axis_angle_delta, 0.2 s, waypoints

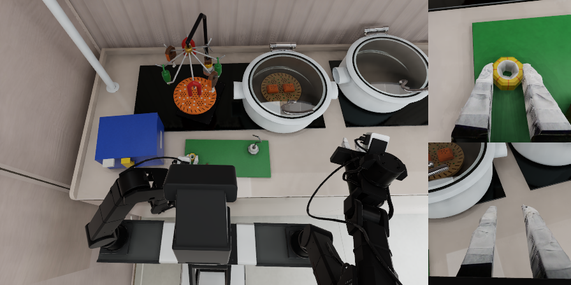R 262 -404 241, 87 -24 -42, -26 -96 1, 28. L 273 73 23, 91 -12 -39, -13 -99 1, 27. Camera 9 -31 844, 37 2 -93, 3 -100 -1

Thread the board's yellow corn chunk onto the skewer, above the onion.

right position: 0.0 0.0 0.0; gripper: 2.8
left position: 0.0 0.0 1.2; rotation: -0.89 -0.45 0.09 0.2; gripper: 1.6
